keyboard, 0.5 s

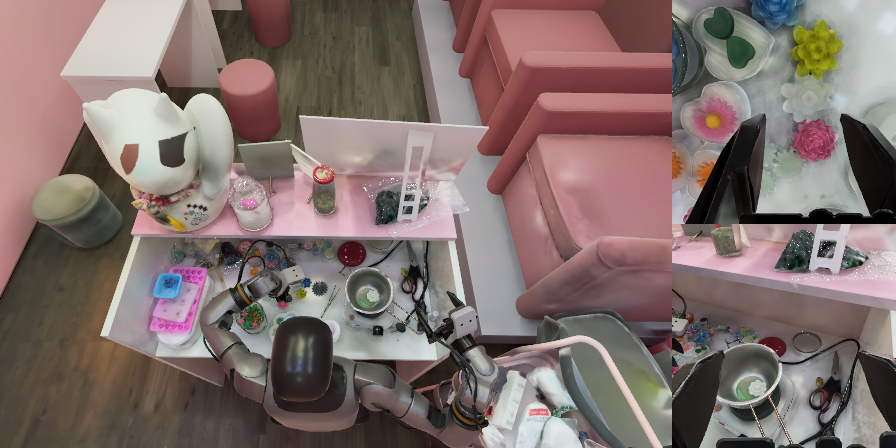R 231 804 264, -37 27 89, 93 1 38, 82. L -150 1093 388, 24 96 13, 47 0 -88, 43. Camera 1135, 0 86 51, 100 -1 0

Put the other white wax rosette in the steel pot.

L> d6 f28 s3 k1 l1
